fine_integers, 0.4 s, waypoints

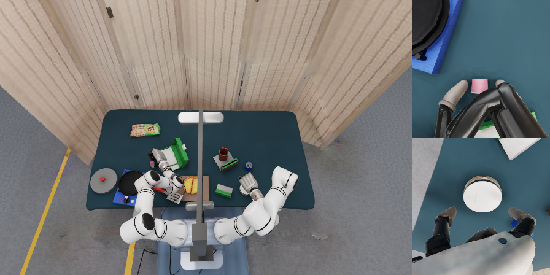R 264 -285 63, 14 -26 -96, 86 50 -1, 87, tips 13 77 141, 6 153 151, -8 78 94, -25 81 77, -43 76 77. L 462 301 27, -3 42 -91, 100 9 1, 42, tips 21 91 123, 45 127 144, 34 76 79, 51 74 70, 61 80 51. Camera -149 -3 1396, 49 -3 -87, -5 -100 1
26439,-28455,6250,14357,24990,-2247,8703,1309,7655,14070,553,15304,15083,-804,7753,9401,-2470,8141,7744,-4314,7560,7711,46181,30074,2726,-18876,-20608,-4254,4221,2138,9126,12326,4457,12679,14357,3431,7572,7885,5095,7426,6982,6082,8045,5119

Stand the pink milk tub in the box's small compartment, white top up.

26388,-28457,6207,14347,24982,-2293,9198,1309,7776,13986,545,15170,15111,-804,7753,9401,-2470,8141,7744,-4314,7560,7711,45932,30464,1572,-18899,-20589,-4198,143,1875,9489,11707,4424,11563,14080,3431,7572,7884,5095,7426,6981,6082,8045,5119
